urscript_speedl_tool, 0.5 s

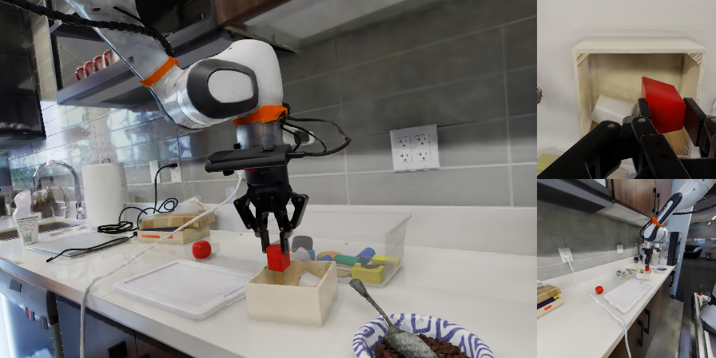R -3 152 566, 2 100 3, -91 1 41, 31. Camera 274, -1 6 100, 99 10 0

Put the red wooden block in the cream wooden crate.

speedl(in_tool([0.004, 0.000, 0.072, -0.01, 0.00, 0.00]), a=5)
rq_move(255)
